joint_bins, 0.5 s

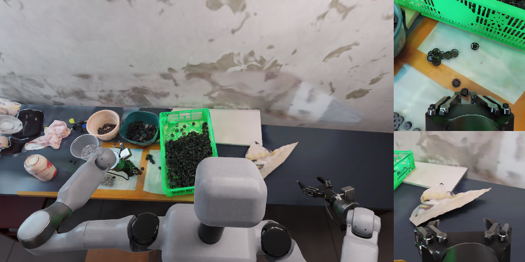R joints -131 53 109 122 50 -34 -52, 298 -452 165, 76 31 -57, 36 -93 -2, 88. L joints 157 -5 -112 -111 -36 36 53, 365 370 12, 20 -31 -93, -85 -53 -1, 14. Camera -154 25 1205, 56 3 -83, 5 -100 -1

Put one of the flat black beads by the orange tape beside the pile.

128 128 128 128 128 128 128 253 120 140 118 155 143 131 158 0
